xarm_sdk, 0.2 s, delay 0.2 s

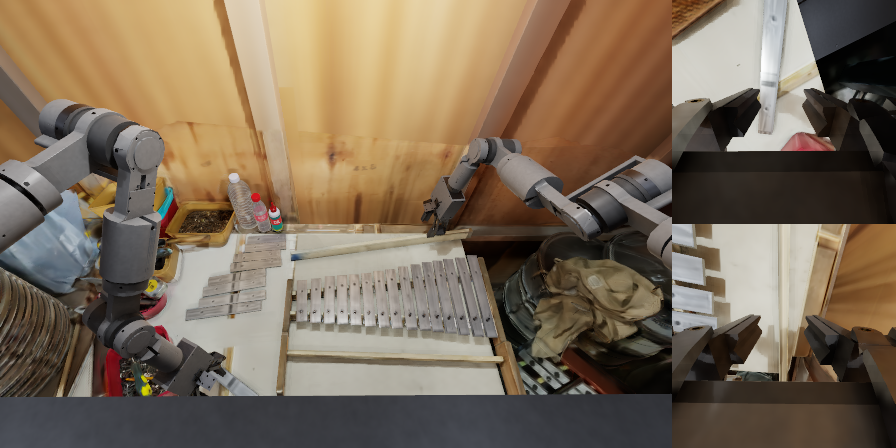R 725 -306 107, 7 10 -99, 99 15 9, 49. L 258 302 95, -2 -5 -100, -90 43 -1, 48. Base. Camera 107 1 960, 59 0 -81, 0 -100 0
right.set_servo_cartesian([725.1, -306.4, 106.7, 175.0, -5.2, 98.9])
right.set_gripper_position(565)
left.set_servo_cartesian([257.8, 301.7, 94.9, -179.7, -3.3, -115.3])
left.set_gripper_position(551)
base.move(0.0, 0.0, 0.0)

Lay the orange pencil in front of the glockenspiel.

right.set_servo_cartesian([725.5, -306.6, 103.4, 174.8, -5.2, 98.9])
left.set_servo_cartesian([268.2, 320.5, 102.5, -178.2, -5.4, -113.9])
left.set_gripper_position(568)
